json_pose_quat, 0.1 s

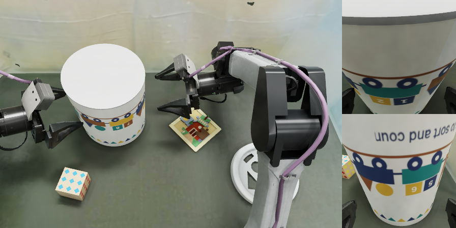R 401 -58 137, -3 97 -25, 100 3 0, 90. L 345 159 142, 43 -85 -29, -89 -45 -1, 90. Camera -3 -3 713, 50 -11 -86, -5 -99 10
{"right": {"position": [0.401, -0.058, 0.137], "rotation": [0.441, -0.549, -0.567, -0.427], "gripper": 0.090}, "left": {"position": [0.345, 0.159, 0.142], "rotation": [0.309, 0.682, -0.425, 0.509], "gripper": 0.090}}

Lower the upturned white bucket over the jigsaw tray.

{"right": {"position": [0.400, -0.055, 0.138], "rotation": [0.441, -0.547, -0.569, -0.427], "gripper": 0.089}, "left": {"position": [0.346, 0.159, 0.141], "rotation": [0.311, 0.683, -0.424, 0.507], "gripper": 0.089}}
